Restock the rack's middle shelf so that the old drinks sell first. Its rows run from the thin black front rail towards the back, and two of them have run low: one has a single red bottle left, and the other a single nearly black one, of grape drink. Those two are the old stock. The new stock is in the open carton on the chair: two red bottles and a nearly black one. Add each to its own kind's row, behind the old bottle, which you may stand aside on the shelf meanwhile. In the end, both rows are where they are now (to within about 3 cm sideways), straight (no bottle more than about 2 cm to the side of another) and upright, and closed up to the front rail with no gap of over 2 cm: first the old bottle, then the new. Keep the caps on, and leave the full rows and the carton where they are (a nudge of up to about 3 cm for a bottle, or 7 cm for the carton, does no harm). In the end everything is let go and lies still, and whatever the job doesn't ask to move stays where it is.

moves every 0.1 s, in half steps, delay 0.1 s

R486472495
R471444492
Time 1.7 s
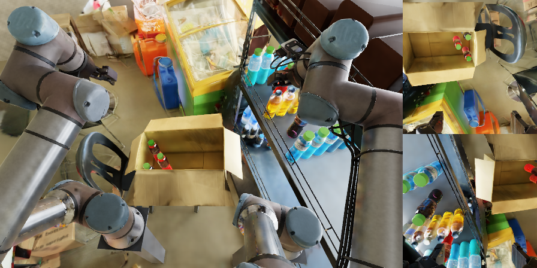C555 R571625387505587550400502507087 L417629394500588547400498505088

R450404484
R435374481
R423352478
R417340476
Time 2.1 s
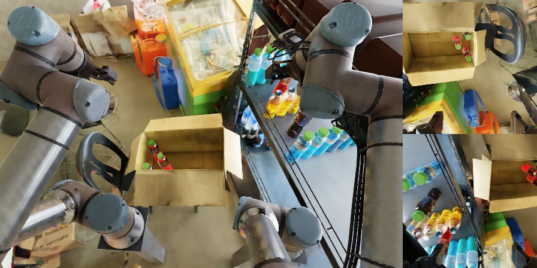C555 R566616386505587550400502507087 L417629394500588547400498505088

R435374481
R433372480
R432368479
R424354476
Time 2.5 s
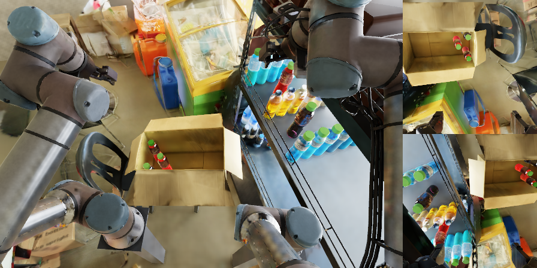C555 R556597383505587550400502507087 L417629394500588547400498505088

R418342474
R436378480
R441388480
R445396484
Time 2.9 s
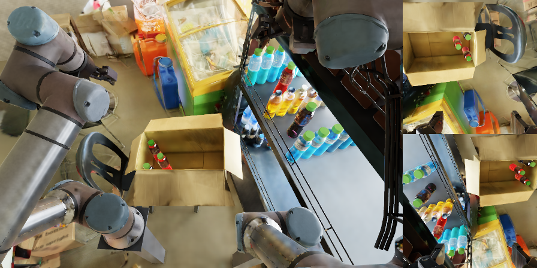C555 R547580380505587550400502507087 L417629394500588547400498505088

R458422487
R471446492
R485468494
R492484497
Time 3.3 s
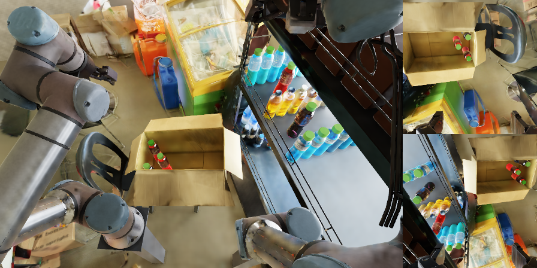C555 R543572379505587550400502507087 L417629394500588547400498505088

R497492498
R498496499
hold
hold
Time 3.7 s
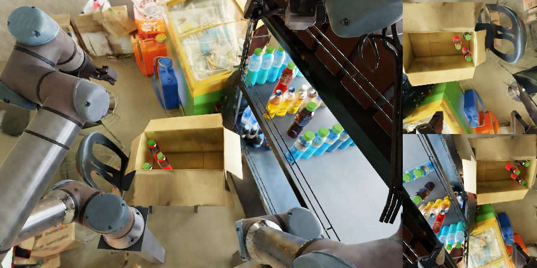C555 R542570379505587550400502507087 L417629394500588547400498505088

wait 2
L507500507
L528498527503506500500
L562496558505514496500
L604492595509524494500
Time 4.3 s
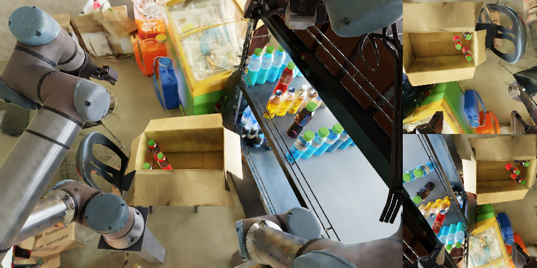C555 R542570379505587550400502507087 L419629396501588548400498506088

L653492630513534492500
L704496656516544492500
L673498626513536492500
L711504634516542492500
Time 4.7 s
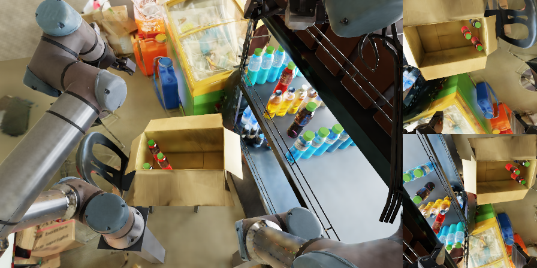C555 R542570379505587550400502507087 L437629411511585551402500520088

L755514638518548488500
L711514610514540490500
L762526614518548488500
L699522579513536492500
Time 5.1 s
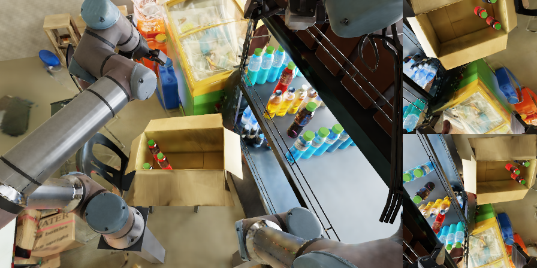C555 R542570379505587550400502507087 L464630426524581554407502537088

L757536580515546489500
L698530556511536491500
L761546554515546489500
L702538537511534491500
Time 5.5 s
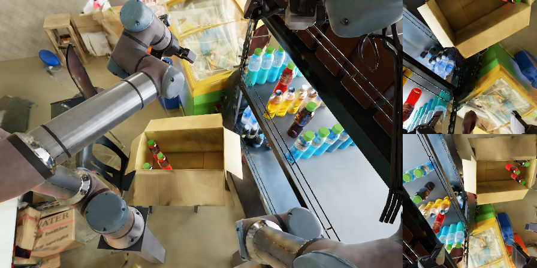C555 R542570379505587550400502507087 L491634435536577553415503553088

L765556527516544487500
L707546516512534489500
L764566500516544487500
L704554495512534489500
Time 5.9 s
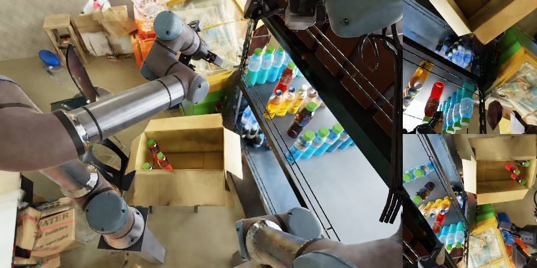C555 R542570379505587550400502507087 L519640439548572551425504566088

L755576474516544487500
L695560476512534489500
L740582451516542487500
L767600426518548485500
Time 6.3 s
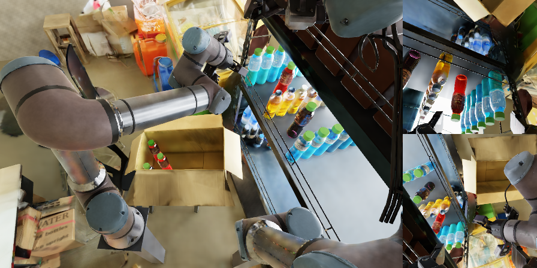C555 R542570379505587550400502507087 L543647437558567547435503576088

L718584433514540488500
L731596411515544486500
L724604394515544486500
L674582412511534488500
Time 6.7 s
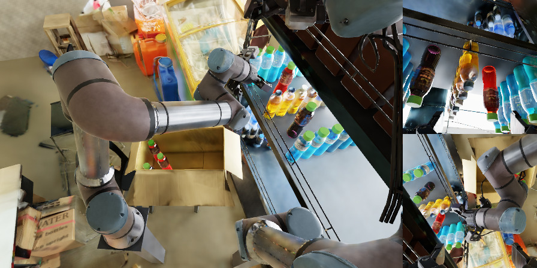C555 R542570379505587550400502507087 L571658429569561539450501587088

L668586400512534486500
L651582401511532488500
L633576405510530490500
L604562422509524491500
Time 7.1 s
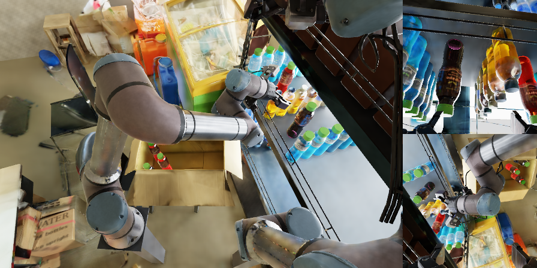C555 R542570379505587550400502507087 L593668417577555531463499593088

L571542445506516495500
L541526466503510495500
L523514482
L511508491
